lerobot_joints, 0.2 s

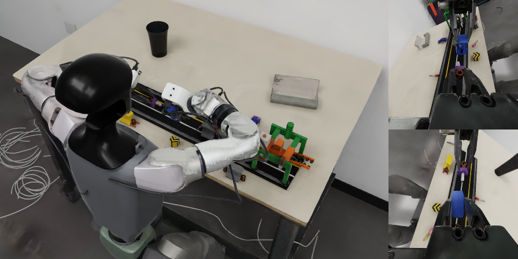R joints -83 -47 81 -5 48 14 30, 292 48 117, 11 74 -66, 91 20 37, 22. L joints -53 88 -71 0 -50 -21 -44, 290 136 117, 34 -78 -53, -92 -15 -37, 15. Camera -354 -464 923, 56 39 -73, 57 -82 0
{"right_j1.pos": -82.9, "right_j2.pos": -46.7, "right_j3.pos": 80.7, "right_j4.pos": -4.8, "right_j5.pos": 48.3, "right_j6.pos": 13.7, "right_j7.pos": 30.3, "right_grip.pos": 25, "left_j1.pos": -53.4, "left_j2.pos": 87.6, "left_j3.pos": -71.3, "left_j4.pos": 0.1, "left_j5.pos": -50.1, "left_j6.pos": -21.1, "left_j7.pos": -44.0, "left_grip.pos": 18}

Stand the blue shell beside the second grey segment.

{"right_j1.pos": -83.2, "right_j2.pos": -47.0, "right_j3.pos": 79.7, "right_j4.pos": -5.1, "right_j5.pos": 49.1, "right_j6.pos": 13.7, "right_j7.pos": 30.3, "right_grip.pos": 0, "left_j1.pos": -54.2, "left_j2.pos": 89.3, "left_j3.pos": -71.5, "left_j4.pos": -6.3, "left_j5.pos": -49.0, "left_j6.pos": -16.4, "left_j7.pos": -39.8, "left_grip.pos": 0}
